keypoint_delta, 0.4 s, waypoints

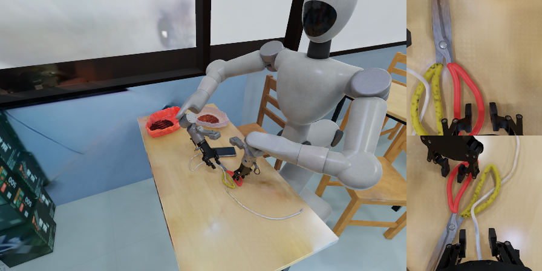R 60 747 787, 54 71 -45, -63 0 -77, 30. L 181 785 735, -11 96 24, 91 0 42, 24. Camera 799, 0 59 81, 100 0 0

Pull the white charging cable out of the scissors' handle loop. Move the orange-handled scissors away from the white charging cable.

R501502500480500475519500522 L500501500480501490524501510
